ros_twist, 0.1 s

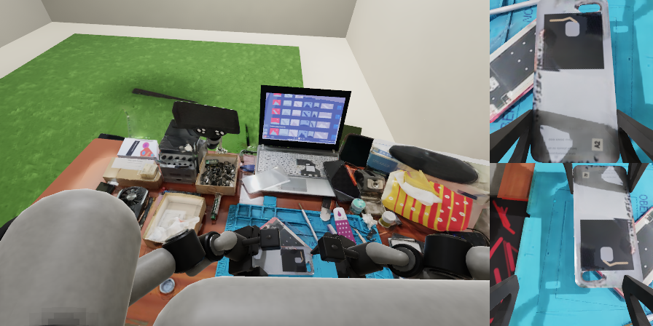R 267 -119 97, 1 66 -75, 100 -1 1, 88. L 307 8 62, 3 -66 -75, -100 0 -4, 71. Base. Camera 65 61 678, 68 0 -73, 1 -100 2

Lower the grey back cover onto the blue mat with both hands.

right_twist: {linear: {x: -0.011, y: 0.012, z: -0.008}, angular: {x: 0.02, y: 0.01, z: 0.00}}
right_gripper: {position: 0.090}
left_twist: {linear: {x: -0.067, y: -0.004, z: -0.014}, angular: {x: 0.01, y: 0.03, z: 0.01}}
left_gripper: {position: 0.066}
cmd_vel: {linear: {x: 0.000, y: 0.000}, angular: {z: 0.00}}
